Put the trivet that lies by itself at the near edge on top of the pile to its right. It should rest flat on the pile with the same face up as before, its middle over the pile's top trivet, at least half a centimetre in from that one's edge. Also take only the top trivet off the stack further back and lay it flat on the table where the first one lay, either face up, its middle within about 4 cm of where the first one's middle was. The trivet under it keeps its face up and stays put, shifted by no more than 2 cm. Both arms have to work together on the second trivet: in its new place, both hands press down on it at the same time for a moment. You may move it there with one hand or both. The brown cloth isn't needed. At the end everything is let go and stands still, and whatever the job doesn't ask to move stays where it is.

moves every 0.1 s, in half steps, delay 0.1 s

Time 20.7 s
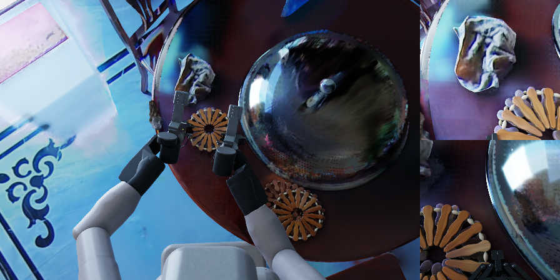C570 R520810371517576562597499475000e547764260 L475810382514577563597502477000e421746276

R485500498 L518500491
R485498500 L519500493
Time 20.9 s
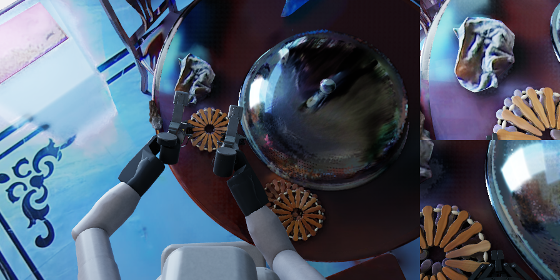C570 R521809371517576562597499475000e547765259 L475809382514577563597502477000e421746276

R485498500 L519500493
R485498500 L519500493
R485498500 L517500494
R485498500 L517500494
R485498500 L519500493
R485498500 L519500493
R485498500 L517500494
R485498500 L517500494
R485498500 L519500493
R487490483499494504500 L519492468499498496500
R489484466499490504500 L517484446499494496500
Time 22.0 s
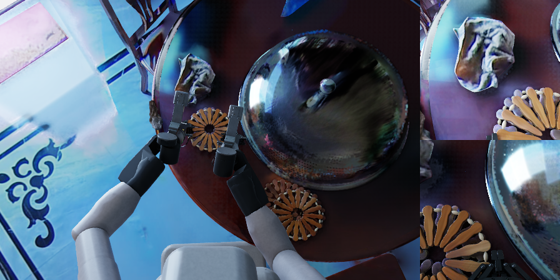C570 R520809370517576562597499475000e548765259 L475809381513576563597502478000e420746275

R499488440500486502500 L528490413499492496500
R505494420500482502500e560522435 L532494391499488496500
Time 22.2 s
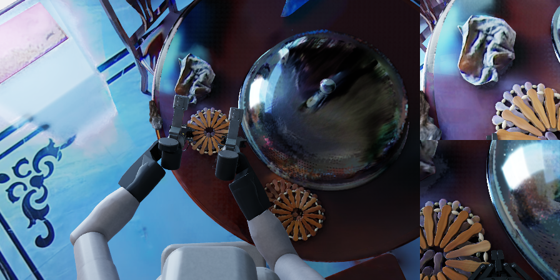C570 R521807366514576563598499479000e550766255 L475807376510576564598503482000e419749271

R508504409499482502500e568520427 L538504379497490495500
R508506409500482502500 L538506381498492492500
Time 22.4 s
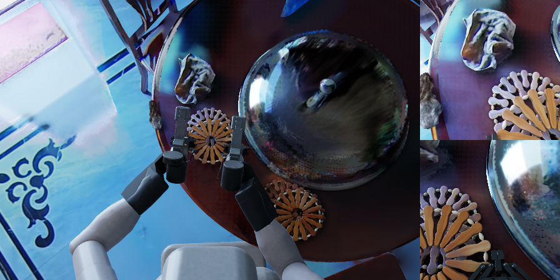C570 R522806358511576564599499484000e556769248 L476806365506576564599503488000e417753265

R505510406500484502500 L535510384499492494500e509544419
R502514402499484502500 L534514382497492497500e516544418
